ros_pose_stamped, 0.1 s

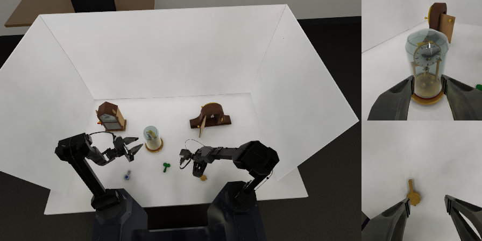R 172 -132 67, 0 0 -100, 92 -39 0, 50. L 313 193 132, 54 -80 -26, -83 -55 -2, 39. Camera -163 -31 1092, 53 -1 -85, -6 -100 -2
right_pose: {position: {x: 0.1719, y: -0.1323, z: 0.0672}, orientation: {x: -0.834, y: -0.552, z: -0.003, w: 0.001}}
right_gripper: {position: 0.0504}
left_pose: {position: {x: 0.3135, y: 0.1925, z: 0.1324}, orientation: {x: 0.696, y: -0.380, z: 0.542, w: 0.280}}
left_gripper: {position: 0.0388}

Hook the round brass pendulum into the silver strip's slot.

right_pose: {position: {x: 0.1506, y: -0.1354, z: 0.0587}, orientation: {x: -0.821, y: -0.559, z: 0.096, w: -0.058}}
right_gripper: {position: 0.0508}
left_pose: {position: {x: 0.3136, y: 0.1923, z: 0.1322}, orientation: {x: 0.696, y: -0.380, z: 0.541, w: 0.280}}
